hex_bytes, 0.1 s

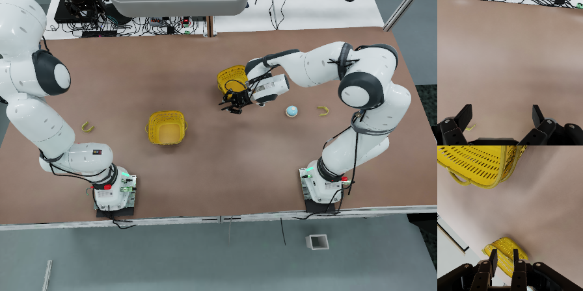R 13 1048 641, -78 62 5, 44 60 -66, 26. L -566 765 917, 2 100 4, 99 -2 11, 88. Camera 1197, -1 93 37, 100 1 0

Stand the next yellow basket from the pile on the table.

8377F77B479C84B648B26800800800800800800000
